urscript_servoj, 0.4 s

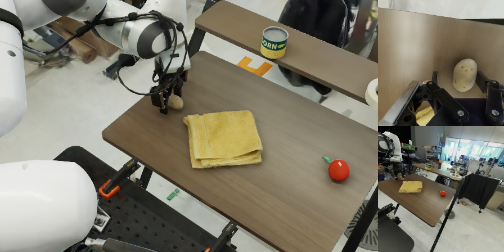R joints 50 59 -30 -93 39 140 81, 601 262 22, -2 -2 -100, 98 19 -3, 69. Camera -90 -388 943, 52 44 -73, 65 -76 0
servoj([0.8762, 1.0378, -0.5157, -1.6198, 0.6778, 2.4407, 1.4159])
rq_move(59)

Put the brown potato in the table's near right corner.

servoj([0.8514, 1.0784, -0.5014, -1.5682, 0.7012, 2.4590, 1.4202])
rq_move(175)
